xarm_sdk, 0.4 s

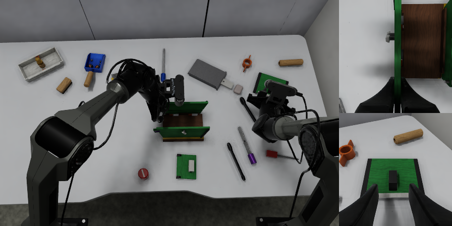R 425 -331 51, 80 -33 -51, -37 -93 1, 40. L 374 26 62, 0 -25 -97, -100 0 0, 6. Camera 9 2 853, 40 0 -92, -1 -100 -1
right.set_servo_cartesian([424.9, -330.6, 50.8, 178.9, -59.5, -21.0])
right.set_gripper_position(341)
left.set_servo_cartesian([374.0, 26.2, 61.5, -180.0, -14.3, -89.8])
left.set_gripper_position(51)

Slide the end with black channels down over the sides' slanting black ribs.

right.set_servo_cartesian([448.9, -339.8, 39.2, 180.5, -60.1, -22.9])
right.set_gripper_position(340)
left.set_servo_cartesian([373.8, 25.9, 61.4, -179.9, -14.3, -89.8])
left.set_gripper_position(0)
